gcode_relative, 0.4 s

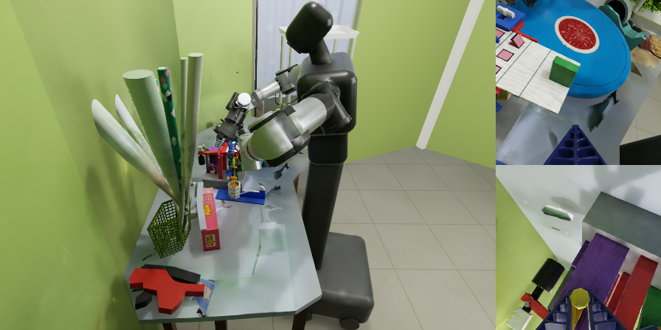R 451 -47 126, 34 72 -61, -86 -2 -50, 15. L 242 58 198, 9 -85 -52, -84 -35 42, 0. Camera 58 1124 886, 17 -81 -57, -98 -20 0

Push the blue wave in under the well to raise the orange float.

T1 G91 G1 X0.0 Y0.0 Z0.0 A0.0 B0.0 C0.0 S0.0
T2 G91 G1 X-21.3 Y-3.8 Z-57.0 A1.6 B18.9 C26.4 S0.0
